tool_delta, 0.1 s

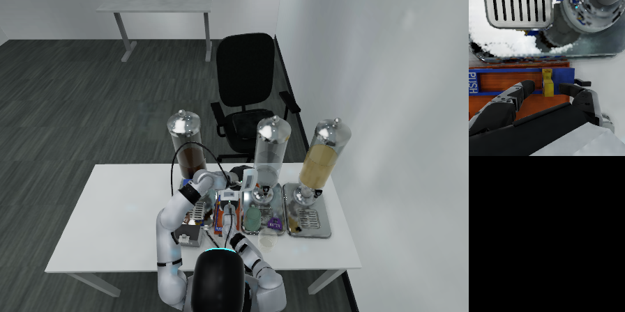R -58 1034 586, -24 95 22, 9 -20 98, 34, tips 12 107 170, 8 162 177, -1 112 104, -22 117 102, -41 127 102. L -1 777 533, -45 78 44, 89 38 23, 32, tips 13 109 163, 20 163 177, 17 112 102, 38 117 97, 57 126 94. Camera 1108, 0 76 65, 100 0 0

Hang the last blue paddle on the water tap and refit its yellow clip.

R500499501500500500498 L500500500500500500509i500500500l500500500
